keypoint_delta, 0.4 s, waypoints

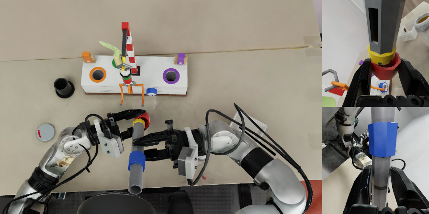R -45 671 113, -98 -9 -18, -6 -70 71, 26. L -43 765 202, 94 8 33, 18 71 -68, 36. Camera 924, 0 96 29, 100 0 0

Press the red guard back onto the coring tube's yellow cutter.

R500500500498482518502518482 L498496502495470521507521472
